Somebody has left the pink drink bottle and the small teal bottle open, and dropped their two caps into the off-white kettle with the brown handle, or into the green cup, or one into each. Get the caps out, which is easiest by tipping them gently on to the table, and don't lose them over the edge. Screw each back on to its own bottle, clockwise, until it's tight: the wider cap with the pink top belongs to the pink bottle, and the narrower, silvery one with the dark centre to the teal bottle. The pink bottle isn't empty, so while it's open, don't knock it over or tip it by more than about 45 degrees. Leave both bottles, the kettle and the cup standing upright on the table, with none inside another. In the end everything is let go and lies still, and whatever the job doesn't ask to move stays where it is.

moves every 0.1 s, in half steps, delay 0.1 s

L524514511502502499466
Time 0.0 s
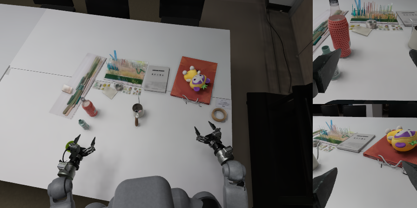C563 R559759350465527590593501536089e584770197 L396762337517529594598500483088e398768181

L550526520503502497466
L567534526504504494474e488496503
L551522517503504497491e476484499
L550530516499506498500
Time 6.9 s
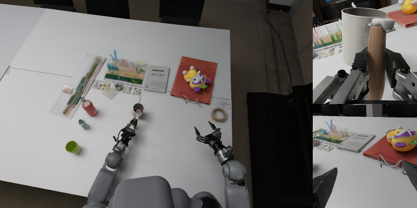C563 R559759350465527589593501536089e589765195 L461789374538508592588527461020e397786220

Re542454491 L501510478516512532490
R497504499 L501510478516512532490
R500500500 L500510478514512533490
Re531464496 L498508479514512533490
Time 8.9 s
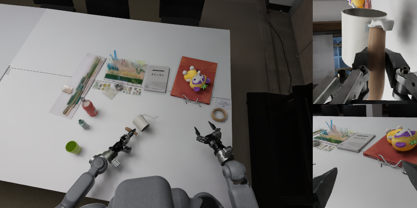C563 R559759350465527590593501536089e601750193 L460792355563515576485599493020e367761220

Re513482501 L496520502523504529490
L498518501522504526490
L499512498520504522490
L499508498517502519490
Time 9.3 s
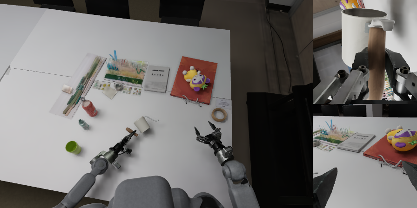C563 R559759350465527590593501536089e603748193 L461795354564516576465593510020e366761221

L501504497513502516490
L503498497513502516490
L503496497515502515490
Re510488502 L505496496515504515490
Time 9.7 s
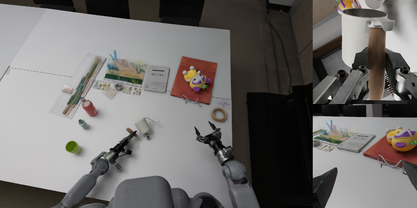C563 R559759350465527590593501536089e603747193 L461795354563516576454586520020e366760221

Re510488502 L505496496513504516490
L505494496513502514490
L505494496514502513490
L504494494515504515490
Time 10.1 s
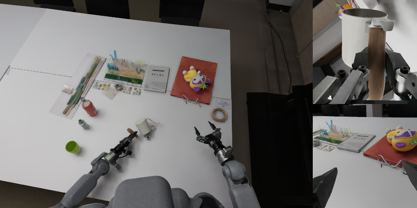C563 R559759350465527590593501536089e604746193 L462795353563516576445578530020e365759222

L502494495516504517490
R471506493496488495500 L499492498516502517490
R441514484492478492500 L498494501516502517490
R449510487492480492500 L498494501511502511490
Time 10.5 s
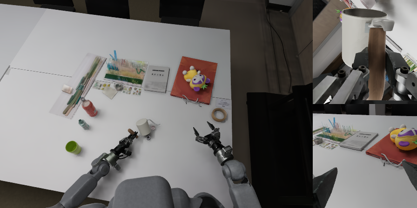C563 R556759349461529587591501541089e606745194 L462794352563516576436566539020e364757222

R448512485492480492500 L498494501511502511490
R438514481490476491500 L497492499514504518490
R450512484492480492500e538460534 L498494501512502512490
R448510485492478492500e542456543 L498492501512502512490
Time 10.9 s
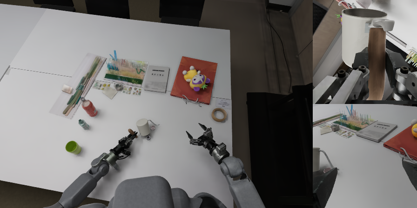C563 R545762346450536579584499554089e612740200 L462793352563516576431556546020e363756223

R438518481490474491500 L498496501513504516490
R451512486492480492500 L498494501511502511490
R451512486492480492500 L494490507509500507490
R438516481490476491500e539452570 L492490508508502509490
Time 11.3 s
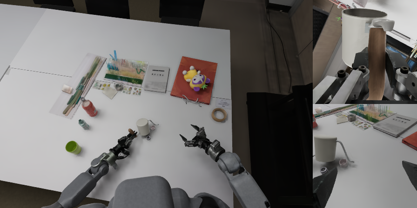C563 R534764343442544569575498566089e619733209 L462792352563516576427546551020e362755223

R451512486492480492500e535452561 L493490509507502506490
R451514486492480492500 L492490512
R440516482490476491500 L488488518
R450514484492480492500 L487488516
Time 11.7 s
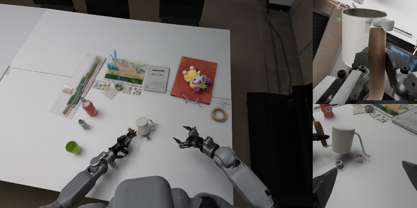C563 R523766340435550556565498576089e625725222 L460791353564516575427542553020e361754224

R451514486492480492500 L486486517
R440518482490476491500 L484488518498498496490
R453514487494480492500 L486488517
R481508495498490494500 L482484508490496487490
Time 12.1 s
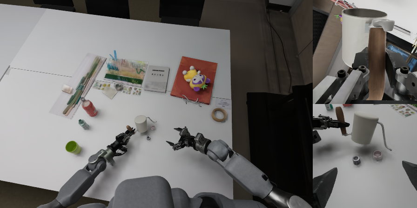C563 R512769336430557543552500585089e628717237 L458788356564515576427544553020e361753225

R498504501 L478478499481494476490
L476474495477494473490
L479476492477494471490
L477476492477494471490
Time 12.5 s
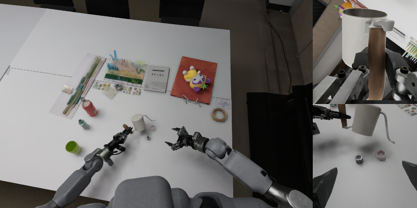C563 R511769336430558541550500587089e629714242 L454784356563516576434563542020e359750224

L478478490477494471490
L479478492480494474490e494484481
L484482494484494478490e496488484
L485486496487496484490
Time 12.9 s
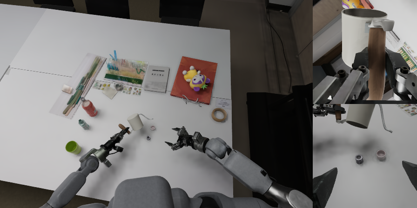C563 R511769336430558541550500587089e629714242 L450780355563515576447580528020e357746221

L490494498492498491490
L491492499494496492490
L490492498490496487490
Re500488500 L488490497490496487490
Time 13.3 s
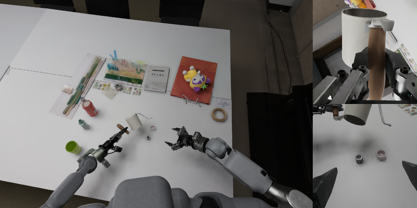C563 R511769336430558541550500587089e629714242 L449778354563516576454587520020e356743220

Re500488500 L486490497490496487490
L492492497493498490490
L496496500
hold
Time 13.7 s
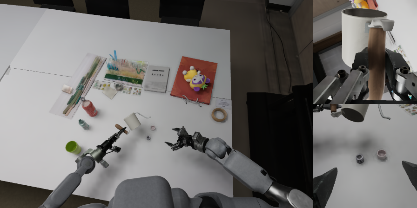C563 R511769336430558540550500587089e629713242 L447777353563515576461591514020e355741219

L496500502
L496500502
L496500502
L496500502
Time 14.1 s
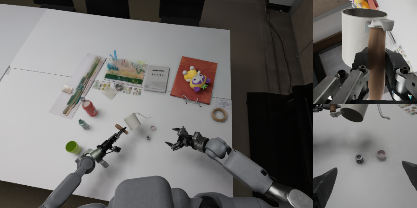C563 R511769336430558541550500587089e629712242 L447776353563515576461591514020e355741219

hold
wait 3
L503504507492496486490
L508506514484492472490
L513510516482490468490
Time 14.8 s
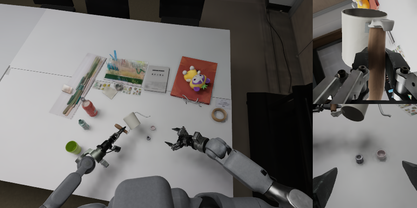C563 R511769336430558541550500587089e629712242 L447777354562514577467594510020e356743219

L513508516482490468490
R490508502503488492460 L513508516481490467490
R478514505506474484460 L514508518481490467490
R475518508507466482466 L516510517481492467490
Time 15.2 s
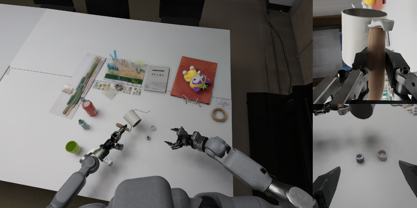C563 R510770336429560537545497589071e628710246 L448778358559510580490599495020e361752218

R476518510509468481486 L516508517483492466490
R479520511509468481500 L515506515483490466490
R475518508507466482500 L515508515481490467490
R479520511508468479500 L517508514481492467490
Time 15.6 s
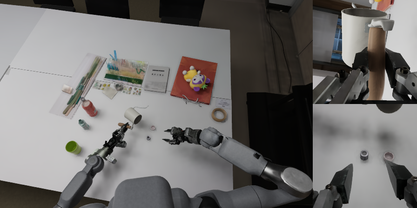C563 R504774338430567524521487597048e625700263 L450780362555506583516597482020e366760219

R478520509508468479500 L515510515481492467490
R477518508509466481500 L516508517483492466490
R480520509509468481500 L516506517484490468490
R482520508509468481500 L516506517482490468490
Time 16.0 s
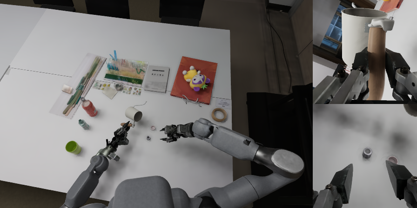C563 R500777340435575513496480598048e618691279 L452782365550505586541587472020e373768219

R479520507509466481500 L517504514481492467490
R479518507509468481500 L516502517483492466490e547540497
R479518507509468481500 L514502518483490466490e549540499
R481518506509468481500 L513504516483490466490
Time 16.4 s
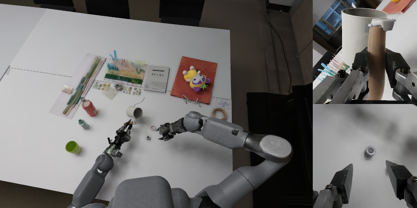C563 R495781341444583504471475592048e609684291 L455784368545505589562570465020e380775219

R482520508509468481500 L515506515483492466490
R481520506509468481500 L515506515483492466490
R481518506509466481500 L513504516483490466490
R483518505509466481500 L514502518484490468490
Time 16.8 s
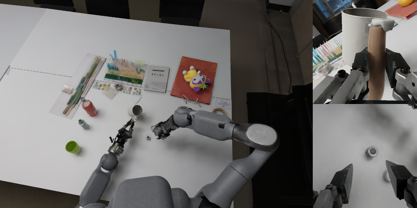C563 R491784342455589498447475581048e597678302 L457786372540507592580547462020e389781219

R483518507509468481500 L516504517484490468490
R483518505509468481500 L514502518483492466490
R481516506509468481500 L514500518483492466490
R483516507509468481500 L512498519484490468490
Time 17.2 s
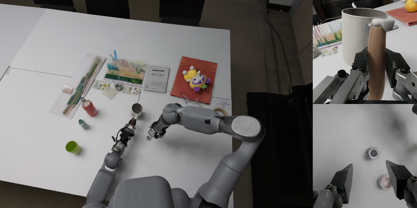C563 R487788343468595495427478565048e584674309 L459789375535511593591521464020e399787220

R483518507509468481500 L515500520485490465490
R485516506507472482500 L513516514489492474490
R489512505507478486500 L508530509493496483490
R492508506506484489500 L507534506495498487490
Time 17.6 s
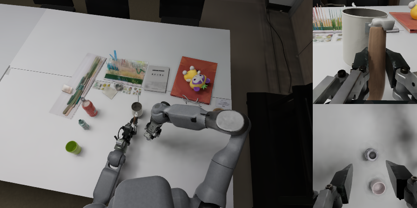C563 R484791344481598495413485546048e571671315 L461792378531514594595499469020e408791221

R496508502503488492500 L507528506496498491490
R493510503504484490500 L506520504
R495510504505480487500 L507514501
R493510503505480487500 L508512499e484496504
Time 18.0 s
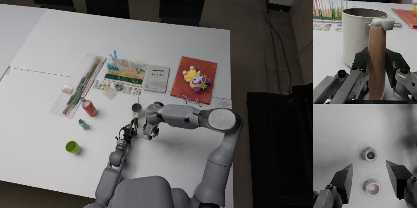C563 R482792344488599497407490536048e564670317 L460798379530515594595493471020e410791221

R495506504505488491500 L510508498e483494505
R495508504505486491500e481512510 L508508499
R496510506506482489500e475516513 L508506499
R488510503503480488500 L508504499
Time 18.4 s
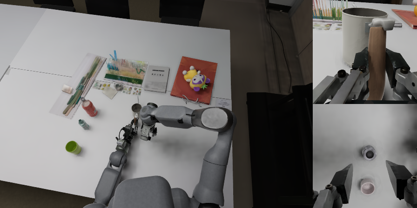C563 R481794345495600500403496524048e558670319 L461799379530514594595493471020e408791221

R492506501502486490500 L507504497
R497502503503496497500 L507504497500502500536
Re508510503 L507504497500502500536e491498504
Re508510503 L504502498500500500530e491498504
